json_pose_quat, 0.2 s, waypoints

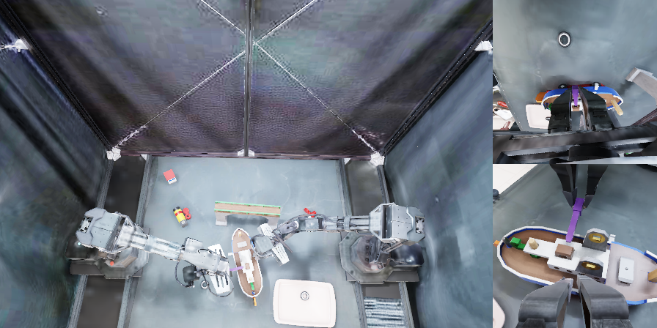R -22 -43 87, -36 63 -69, 87 50 0, 3. L -76 67 91, 3 -7 -100, 96 27 1, 12. Camera -222 6 1251, 44 0 -90, 2 -100 1
{"right": {"position": [-0.022, -0.043, 0.087], "rotation": [0.341, -0.460, -0.796, -0.196], "gripper": 0.003}, "left": {"position": [-0.076, 0.067, 0.091], "rotation": [0.033, 0.605, 0.795, -0.018], "gripper": 0.012}}

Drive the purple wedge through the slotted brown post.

{"right": {"position": [-0.023, -0.039, 0.082], "rotation": [0.340, -0.461, -0.797, -0.194]}, "left": {"position": [-0.076, 0.064, 0.086], "rotation": [0.034, 0.605, 0.795, -0.019], "gripper": 0.000}}
